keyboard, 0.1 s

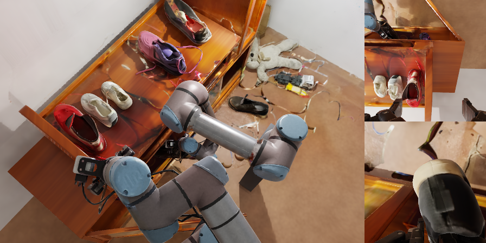R -17 1704 635, -18 91 37, -50 24 -83, 18. L -216 870 248, -38 87 31, -61 1 -79, 88. Camera 1871, 0 91 41, 100 0 0

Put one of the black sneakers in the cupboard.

R> a23 f7 s8 e3 j3 x18
